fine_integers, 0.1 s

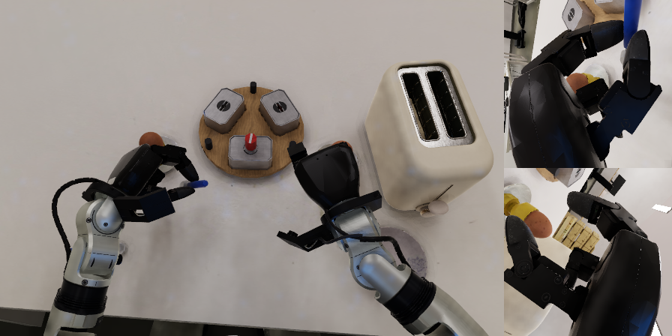R 336 -93 94, 49 -7 -87, 69 64 33, 51, tips 2 53 133, 0 114 129, -40 44 61. L 310 110 92, 3 -77 -64, -96 15 -23, 8, tips -1 -80 128, -1 -93 130, -41 -42 56. Camera 50 -8 677, 45 3 -89, 6 -100 0
33597,-9266,9366,11435,23835,2060,5103,220,5326,13288,30,11406,12862,-4017,4445,6085,30954,11008,9202,15068,-19639,9441,798,-61,-8036,12751,-74,-9282,13040,-4082,-4180,5580

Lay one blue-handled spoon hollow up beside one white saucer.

33008,-8782,9844,12037,24294,3697,4955,229,5375,13285,46,11339,12856,-4017,4445,6082,30039,7283,9191,13707,-19187,10447,0,-63,-8023,12756,-80,-9306,13049,-4082,-4180,5577
